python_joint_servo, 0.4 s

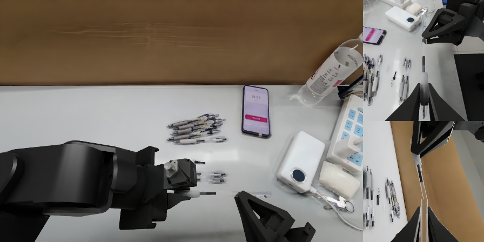R joints -13 24 50 -94 53 -14 7, 429 -21 126, 80 59 11, 5 -23 97, 10. L joints 42 -29 -40 75 58 -66 -55, 441 82 140, -2 -75 -66, -100 3 -1, 11. Camera 384 106 485, 48 -7 -87, -5 -100 5
right.servo_j([-0.226, 0.424, 0.866, -1.635, 0.924, -0.239, 0.122])
right.gripper.move(0.010)
left.servo_j([0.726, -0.504, -0.696, 1.314, 1.011, -1.155, -0.965])
left.gripper.move(0.011)

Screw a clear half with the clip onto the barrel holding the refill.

right.servo_j([-0.230, 0.419, 0.867, -1.638, 0.925, -0.237, 0.123])
right.gripper.move(0.003)
left.gripper.move(0.005)
